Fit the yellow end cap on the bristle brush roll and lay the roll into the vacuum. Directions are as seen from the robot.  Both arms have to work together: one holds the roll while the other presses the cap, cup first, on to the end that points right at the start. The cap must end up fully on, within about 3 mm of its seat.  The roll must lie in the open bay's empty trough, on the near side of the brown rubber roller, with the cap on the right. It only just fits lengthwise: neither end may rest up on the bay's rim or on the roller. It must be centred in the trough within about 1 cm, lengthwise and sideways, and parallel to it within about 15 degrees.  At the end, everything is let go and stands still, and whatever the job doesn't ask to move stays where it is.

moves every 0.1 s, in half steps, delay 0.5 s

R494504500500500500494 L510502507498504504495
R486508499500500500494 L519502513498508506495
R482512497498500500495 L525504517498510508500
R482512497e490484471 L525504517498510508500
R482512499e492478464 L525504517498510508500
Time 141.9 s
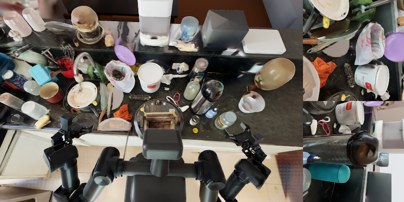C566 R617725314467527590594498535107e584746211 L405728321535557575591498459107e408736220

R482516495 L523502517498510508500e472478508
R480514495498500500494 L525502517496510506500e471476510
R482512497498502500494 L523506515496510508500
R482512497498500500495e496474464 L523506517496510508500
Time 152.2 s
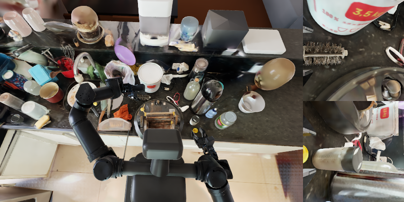C566 R581778317471535589595500531055e595722191 L479776384547587514498518402060e415678319

R498516504 L500524500
R498508502502500500460 L500512498500498500460
R498502500502500500460 L500504500500500500460
R500502500500500500460 L498504498500500500460
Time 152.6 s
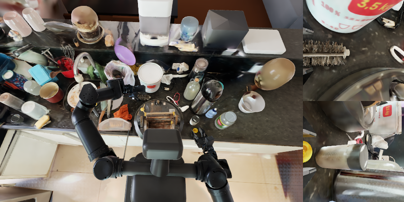C566 R581782318471535589595501530052e595724192 L480781385547587514497517402056e417681320

R500500500498500500466 L496504498500500500467
R500500500498500500466 L498504498498500500467
R502502500500500500466 L496504496498500502468
R502502500 L498504498
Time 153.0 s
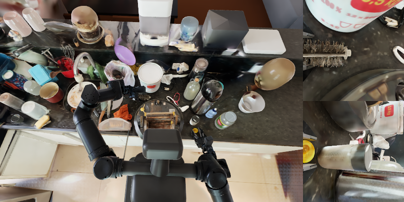C566 R581784319471534590595500531038e595725193 L480784385548587515498518402039e418683320

L498504498
R500488500 L498492498
R500476500 L496480498
R500448498 L498448500
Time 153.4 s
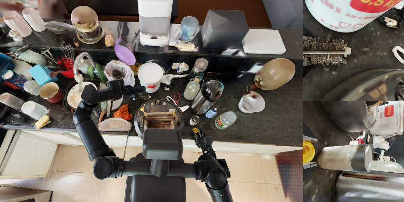C566 R581784319471534589595500531035e595726193 L480784385548587515497518402033e418683320

R500428498 L500422504
R500424498 L502416508
R500430498 L502420506e477466483
R500460498e493484486 L502450506e483482489
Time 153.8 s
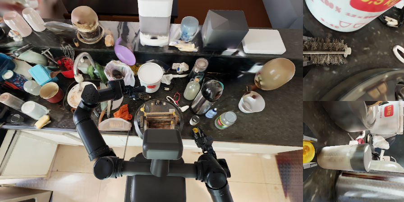C566 R581783319471534589595500531035e595725193 L480784385547587514497517402033e417682320

R500486498500500498470e490498493 L504478506
R502498498500500500470 L502494502
R502496500502500500470 L502496502
L502496502
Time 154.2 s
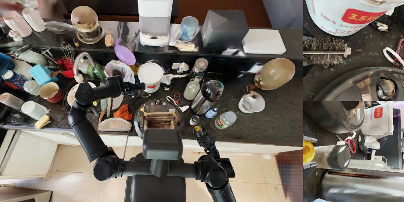C566 R581769319471534589595501531033e596719190 L479771384546588513497516401033e415676318

L502496502
L502496502
hold
hold
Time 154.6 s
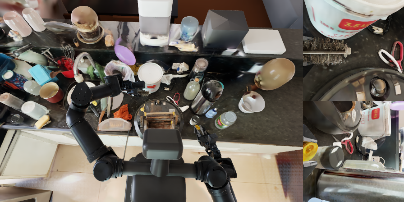C566 R581766319471535589595500531031e596718189 L479767385547587514497517401033e413674317

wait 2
R500512500500506496490
R502524498498512494490
R498528496498512496490
R498528498500512494490
R498528498500514494490
R496514500500508498490
R496512502500506500490e508502506
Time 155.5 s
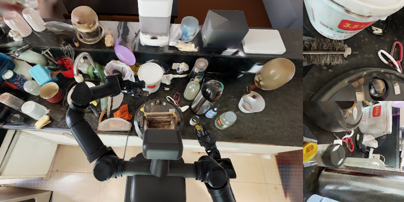C566 R582768319475535590596498528031e594718188 L480767385547587514497517402033e413674317

R500518502500508496490e510502505
R496522498500508496490
R496518500500508496490
R496516500500508496490
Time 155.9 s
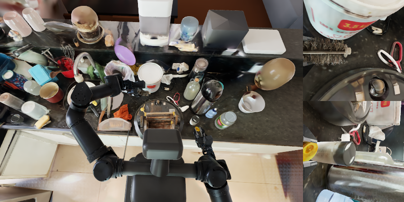C566 R582773318485537592598493519031e591720188 L480767385547587514497517402033e413674317

R498514502500506498490e506506506
R498514502500506498490e512504507
R496512502500504498490
R494506502
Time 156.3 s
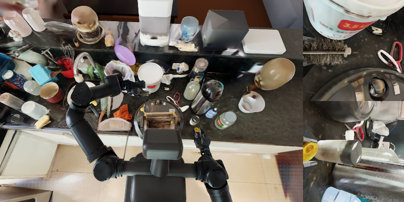C566 R582777317492538592599490513031e591721188 L480767385547587514497517402033e413674317

R498504502
R500506502
R498508502e512502507
R498508504e515502509
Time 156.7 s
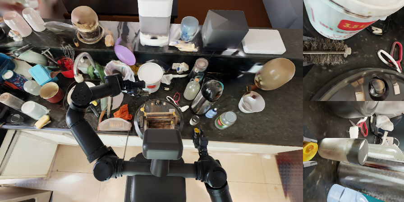C566 R582780317498538592599488507031e591722189 L480767385547587514497517402033e413674317

R496506504
R498504504
R498502504
R498504504
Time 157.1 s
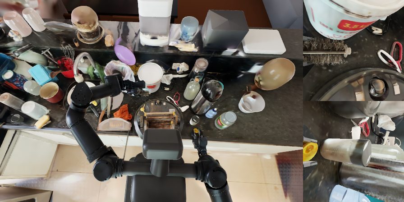C566 R582782317499538592599488507031e591722189 L480767385547587514497517402033e413674317

R498506502
R496504502500500500514
R496504500
R494504500498500500507
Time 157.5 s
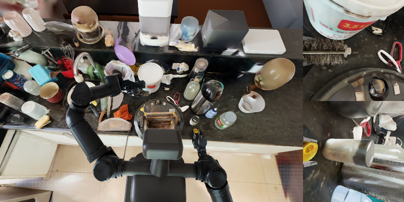C566 R582783317498538592599488507031e592723190 L480767385547587514497517402033e413674317

R492504498
R490504499500500500506
R492504498500500500507
R494504500500494508511e514498505
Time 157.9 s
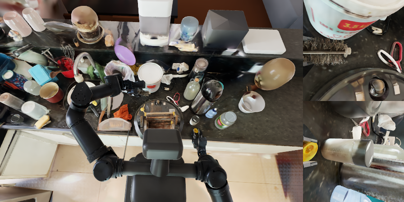C566 R582783317499537593599488506035e592723190 L480767385547587514497517402033e413674317

R494502502501490516508e520498507
R500500504503490516505
R502498506505490516500
R502500506502494508500
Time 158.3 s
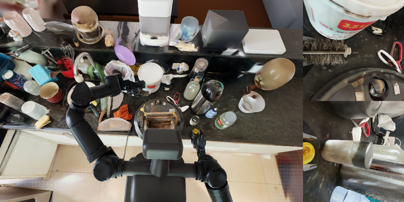C566 R581783317499537593599487506043e592723190 L480767385547587514497517402033e413674317

R504500504
R500498504
R500496504
R500496504
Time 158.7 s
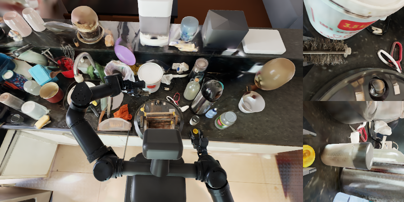C566 R580784317489535593599498512052e594723191 L480767385547587514497517402033e413674317

R500498504
hold
hold
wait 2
R502500500
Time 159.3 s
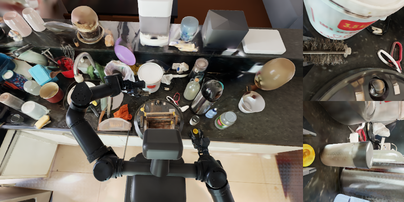C566 R580784317487535593599500514052e595723192 L480767385547587514497517402033e413674317

R506500502
R508500502
R506500502
R502500500500500500490
R500500500500500500490
R500500500500500500494
hold
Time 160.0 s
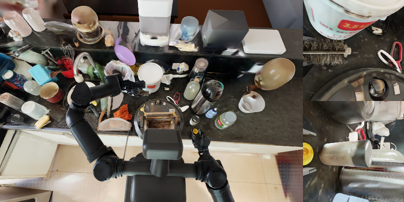C566 R581783318487534593599500514052e595723192 L480767385547587514497517402033e413674317

hold
hold
hold
R500500500500500500494
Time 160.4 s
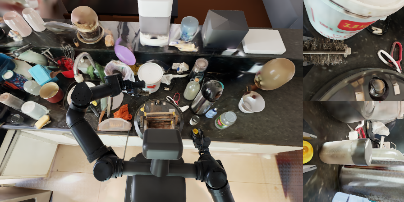C566 R581783318487534593599500514044e595723192 L480767385547587514497517402033e413674317

R500500500500500500494
hold
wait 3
R500500500500500500462
R500500500500500500462
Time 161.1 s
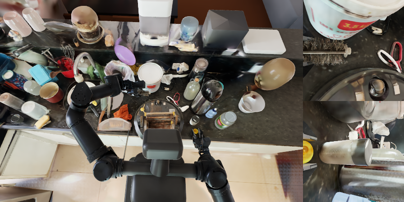C566 R581783318487535593599500514039e595723192 L480767385547587514497517402033e413674317

R500500500500500500466
R500500500500500500466
R500500500500500500466
hold
hold
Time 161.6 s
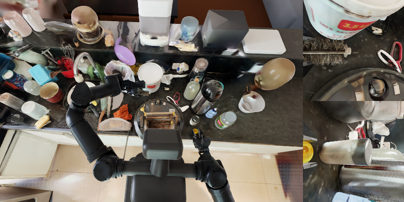C566 R581783318487535593599500514035e595723192 L480767385547587514497517402033e413674317

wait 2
R500490500 L500492500
R500480500 L500484500
R500464498 L502472498500498498490
R502456496 L502464496500496498490
R496452498502498496490 L506460494498492500490
R492452500502498494490 L512458491496488498490
R482452505505494484490 L519458487496486498490
R474450509511488475490 L523458485494484498490
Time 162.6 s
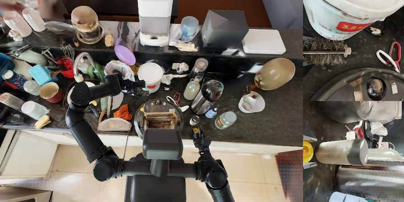C566 R581780319487534593599500514035e596722191 L480765385547587514498517402033e413672317

R463452516510486471490 L529458480494486498490
R453454521510486469490e513508513 L529458480496486498490
R459460520511490479490e509514514 L523468483496492498490
R471472518507494490490 L515478489498496500490
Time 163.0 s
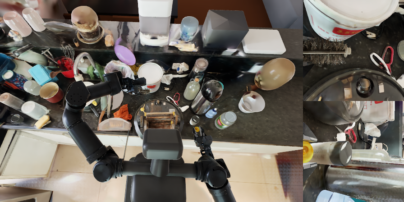C566 R580771319488533593599495515035e598718190 L481757383547587515505514401033e412668315

R477480515505494490490 L510486491498494500490
R477478515505494488490 L512486491498494498490
R477480513505494488490 L512484491498496500490
R481482511506494492490 L508488494500496500490
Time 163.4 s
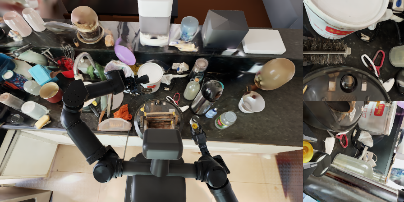C566 R574761323486529595594473522035e601717191 L486749379546587516516510402033e412663314

R483484513504496492490 L510488493500496500490e498500498
R483482515503496490490 L508488492498496500490
R477476517505494490490 L512486491498494498490
R479478517507494490490 L510488491496494498490
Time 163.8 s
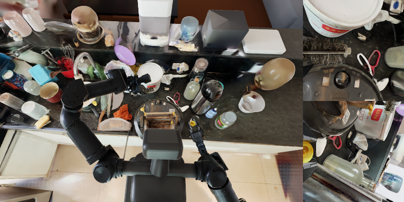C566 R570757326485527595590464524035e603719194 L489746378546587517521508402033e413661314

R479478517507494490490 L512484491498496498490
R483484513504494492490 L508488494500496500490
R483480513504494492490 L508488494498496500490
R483480515505494490490 L510488491498494500490
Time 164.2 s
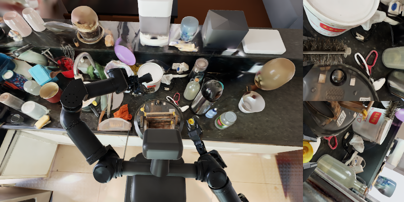C566 R567754328484526595586457526035e606722198 L491743376545587518524507403033e413660314

R479478517507494490490e503522524 L512484493498494500490
R479480517505494488490e503522526 L512484491498496500490
R481478519505496490490 L510484493498496500490
R483480515506496492490 L508488496498496500490
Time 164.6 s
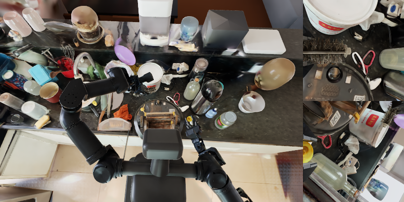C566 R563751331483524596582450527035e608724202 L492741375545587518528505404033e414659313

R483480515506494492490 L508488496500496500490
R483480517505494490490 L510486493500494498490
R483478519505494488490 L510486491498494498490
R481478519505494490490 L510486491498496500490
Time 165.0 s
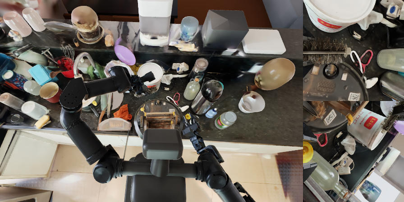C566 R561747335482522596576442528035e610728207 L495738373545588518532503405033e415658313

R481476519507494490490e502520534 L510486493498496500490
R485480515506494492490e497516524 L508488496498496500490
R485482515504494492490 L508488496498494500490
R485482519505496490490 L510486493498494500490
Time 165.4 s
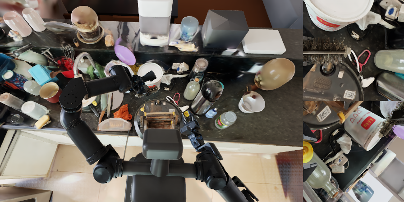C566 R558744338481521596571435529035e612731213 L496735372545588518536502407033e415656313

R483478521507494490490 L510484493500496500490
R483478519505494488490 L510484493500494500490
R485478519505494488490 L510486491498494500490
R483480515506494492490e495514526 L508488494
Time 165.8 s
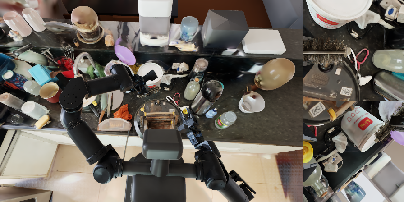C566 R555740341478520596565429529035e613734220 L498733370544588518539500408033e417655313

R489482517505496490490e493514524 L508488496498496498490
R487484519503496490490 L508486494498494498490
R485480521505494490490 L508486494498494500490
R485478521505494490490 L510484493498494500490
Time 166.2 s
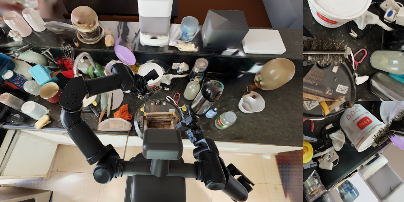C566 R553737345477519596557423529035e615736227 L500730368544588519543498410033e418653313

R487480521505494488490 L510484493
R489482517505496490490 L508488496500496500490
R489484517505496490490e493510522 L508488496498494500490
R487484519505494490490e491510525 L508488494
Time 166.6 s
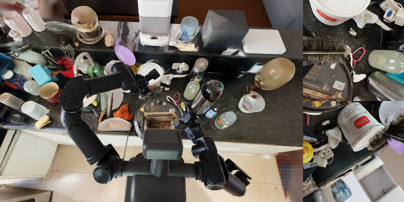C566 R550733349475517595551418528035e615738234 L502728367544588519546496411033e418652313

R487482521505494490490 L510486493500494500490
R487480521505494488490 L510486493498494500490
R485478521505494488490 L510484493498496500490
R489482517506496492490 L508488496498496500490
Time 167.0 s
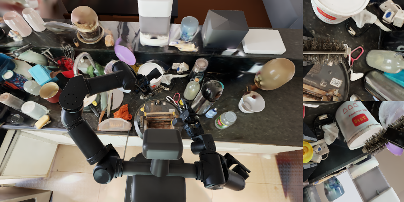C566 R548730353473516595543414527035e616739241 L504725365543588519549495413033e420650313

R491482517506496492490 L508488494498496498490
R489484519505496488490 L508488494498494498490
R487480521505496488490e492504529 L508486494500494500490
R485480521505494488490e491504527 L510484493500494500490
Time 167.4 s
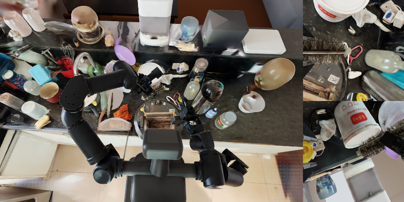C566 R546726356471516594535410526035e615740247 L506722364542588520553493415033e421648312

R485480521505494488490 L510486493498494500490
R491484517505496490490 L508490496
R489482517506496492490 L506490496498496500490
R487484517505494490490 L506488494498494500490
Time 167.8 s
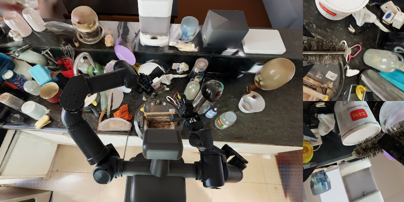C566 R544723360470515594527407524035e616739253 L508720362542588520556492417033e422647312

R485480519505494488490 L506488494498494500490
R485482519505496488490 L508488494498494500490
R485480519507496490490 L508488496498494500490
R487484517505494490490 L506490496
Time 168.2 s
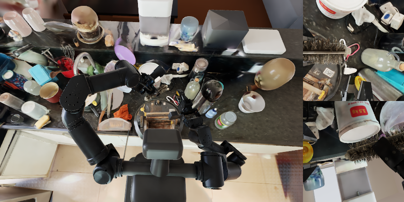C566 R542720364468515593519404522035e615739259 L510717361542588520559490419033e424645311

R489484515503496490490 L504492498500496500490
R489486511503496490490 L504492496498494500490
R486486509504496492490 L504492496
R488490509504496492490 L504494498500496500490
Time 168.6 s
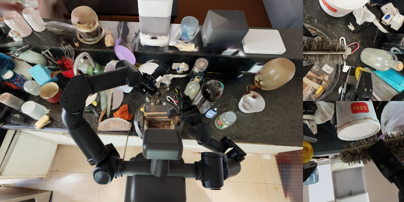C566 R540716368466514593511402519035e615738265 L512714359542589520562489422033e425643311

R488490509504496494490 L504494498498496500490
R490492509504496494490 L502496496498496500490
R490492507504498494490 L502496498
R494496504
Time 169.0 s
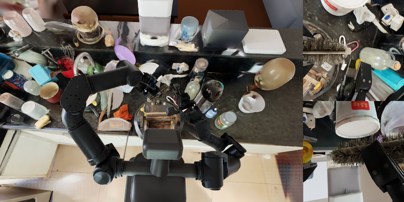C566 R537713370464515592503401517035e615737269 L513712358541589520564488424033e426642310

R492496502500498498490 L500498498
R492496502500498496490 L502498498498498500490
R490496503 L502498498
R490496503502498498490 L500498500
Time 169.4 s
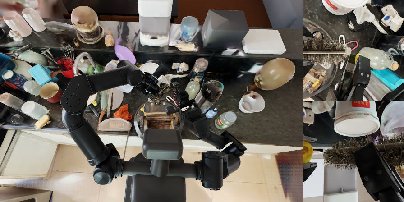C566 R536711372463514592498401514035e615735272 L514710357541589521566487426033e427640310

R492496502
R494498500 L500500500
R492498500502498498490 L500500498500498502490
R492498500 L500498498
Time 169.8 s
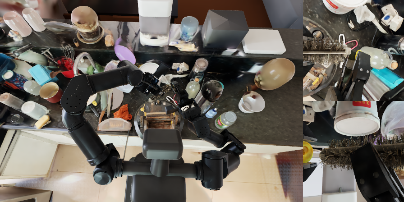C566 R535710373463515592496401514035e614735274 L515710357541589520566486427033e427640309

R494498502
R494498502500498498490 L500500500
R494500500
R494498500 L498500500
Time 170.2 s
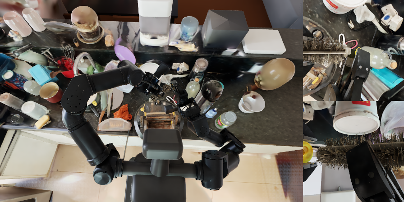C566 R534710373462514592495401513035e614735275 L515709356541589521567486427033e427640309

R494500500 L500498500
R494498500 L500498498
R494498500
R492498500 L500498498
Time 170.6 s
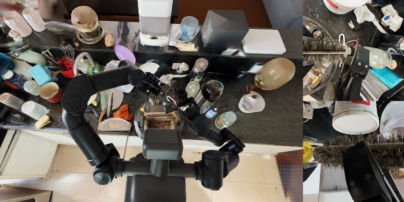C566 R533709374462514591494401513035e613735276 L516709356541589521567486427033e428639309

R494498500e490508501
R496500498
hold
R498504500
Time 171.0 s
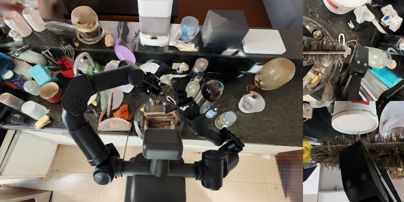C566 R532708374461514591494401513035e613735277 L516708356540589521567487427033e428639309

hold
hold
hold
hold
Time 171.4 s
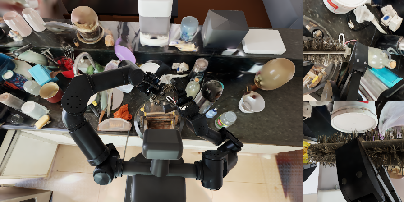C566 R532708374461514591494401512035e612736277 L516708356540589521567487427033e428638309

R498500498
R498498496
R494498492
R489500489
R487500491
R489500491
R492498492
R490498493
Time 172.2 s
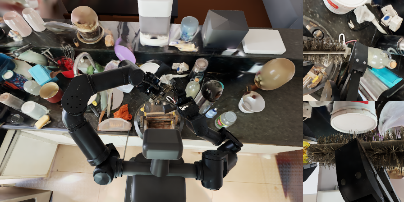C566 R531708374462514591493401513035e611736277 L516708356540589521567487427033e428638309

R489500491
R492500492
R494498496
R494498494
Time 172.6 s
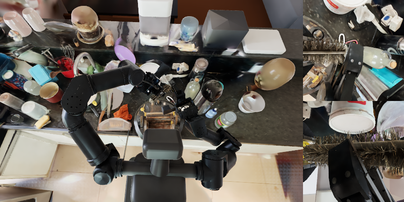C566 R530708372462514591493401513035e610737277 L516708356540589521567487427033e428638309

R492498492
R490498493
R490498493
R492498492
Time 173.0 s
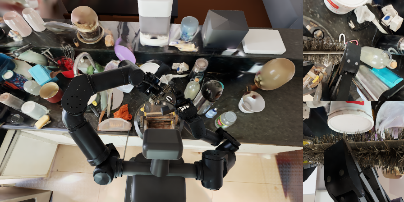C566 R529708371462514591493401513035e609737277 L516708356540589521567487427033e428638309

R492498492
R490498493
R487498491
R487498491
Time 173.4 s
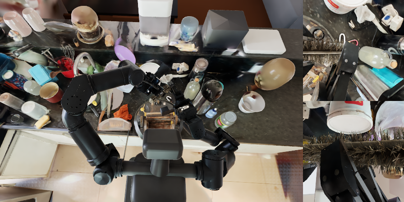C566 R528708370462514591493401513035e608738278 L516708355540589521567487427033e428638309

R485498491
R487496491
R487496491 L502498504
R487496491 L502498504
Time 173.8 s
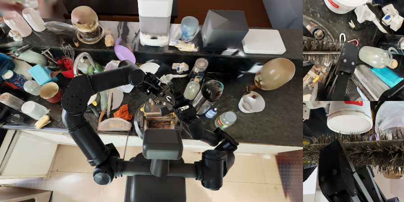C566 R528708370463515592493401513035e608738278 L516708355540589520567486427033e428638309

R487496491 L502498504
R487496491 L502498504
R488496493 L502498504
R488496493 L502498504
